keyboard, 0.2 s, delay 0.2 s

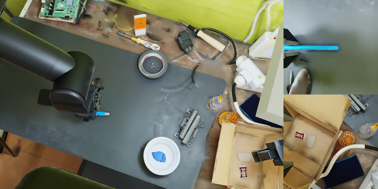R 336 694 38, -1 100 0, 96 0 28, 69. L -166 855 177, 0 100 0, 10 0 99, 12. Camera 873, 0 96 27, 100 0 0

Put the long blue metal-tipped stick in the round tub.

L> r13 x12
